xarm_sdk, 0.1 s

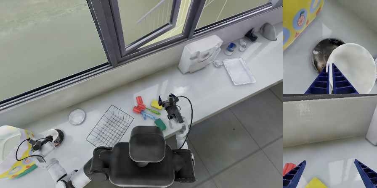R 521 -188 218, 94 25 -24, 26 -97 -1, 103. L 144 767 135, 37 53 -77, 90 -39 16, 8. Camera -9 -16 1326, 44 3 -90, 2 -100 -2
right.set_servo_cartesian([521.1, -188.1, 217.8, -176.5, -76.1, 11.6])
right.set_gripper_position(850)
left.set_servo_cartesian([144.1, 767.5, 134.9, 168.1, -38.3, 73.9])
left.set_gripper_position(66)

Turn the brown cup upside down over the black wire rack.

right.set_servo_cartesian([487.1, -132.6, 224.4, -173.9, -76.1, 20.0])
left.set_servo_cartesian([164.8, 707.8, 155.1, 167.0, -37.3, 63.1])
left.set_gripper_position(0)
